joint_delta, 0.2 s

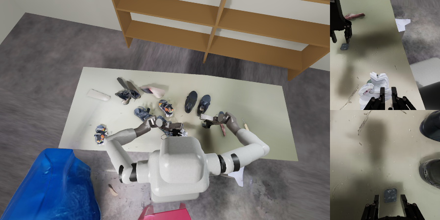R joints 23 61 -61 -77 15 9 40, 344 -317 59, 13 36 -92, 94 -34 0, 41. L joints -45 31 88 -90 -25 14 -43, 251 -82 167, -27 -70 -66, -95 29 8, 12. Camera -2 49 1435, 35 -2 -94, -9 -100 -2

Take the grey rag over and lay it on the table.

R477545517468543452497529 L490484510506525483498488
